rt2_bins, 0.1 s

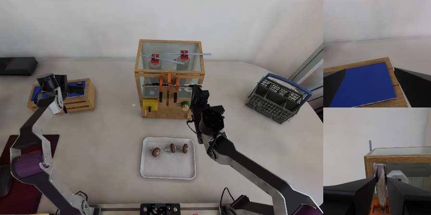R 405 -135 330, 100 8 1, 0 4 -100, 19. L 550 433 185, 84 14 -53, 6 -98 -16, 87. Camera 5 1 848, 52 -1 -85, -1 -100 1

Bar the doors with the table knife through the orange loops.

0 128 130 127 128 128 128 255 128 128 128 128 128 129 0
